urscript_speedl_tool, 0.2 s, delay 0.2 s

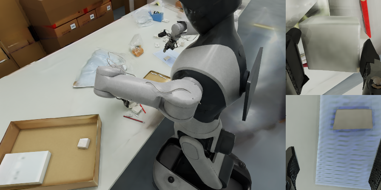R 208 762 1211, -25 93 28, 75 0 66, 75. L -68 829 671, 36 91 -19, 93 -34 13, 54. Camera 874, 0 74 67, 100 0 0

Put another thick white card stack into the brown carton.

speedl(in_tool([0.000, 0.000, 0.000, 0.00, 0.00, 0.00]), a=5) # right
rq_move(95) # right
speedl(in_tool([-0.035, 0.051, -0.137, 0.00, -0.01, 0.00]), a=5) # left
rq_move(228) # left
